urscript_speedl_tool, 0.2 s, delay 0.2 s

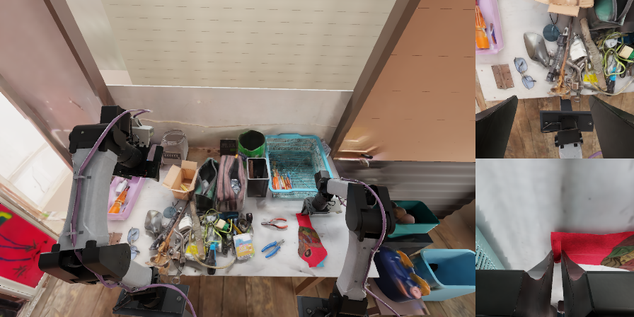R 339 865 462, 0 100 6, 3 6 -100, 8. L -290 518 401, 2 89 46, 100 2 -8, 87. Camera 885, 2 73 68, 100 -3 0

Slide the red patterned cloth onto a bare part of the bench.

speedl(in_tool([0.000, -0.002, 0.005, 0.00, 0.00, 0.00]), a=5) # right
rq_move(255) # right
speedl(in_tool([0.000, 0.000, 0.000, 0.00, 0.00, 0.00]), a=5) # left
rq_move(0) # left
